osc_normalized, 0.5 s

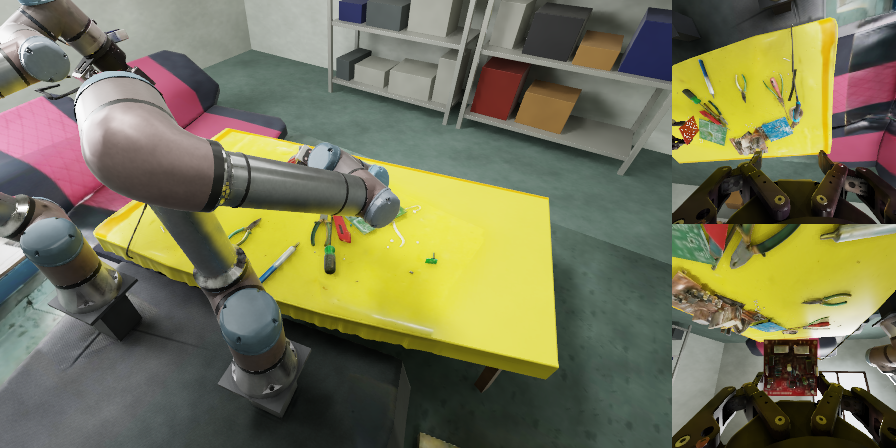R 446 -141 239, 31 90 -31, -95 33 0, 82. L 412 273 398, 45 -16 -88, 20 98 -8, 88. Camera -277 -577 823, 67 28 -69, 38 -92 0

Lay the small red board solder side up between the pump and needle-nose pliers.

[0.000, 0.000, 0.000, 0.000, -0.004, -0.001, 0.04, 0.291, -0.752, -0.256, -0.226, -0.062, -0.617, -1.00]
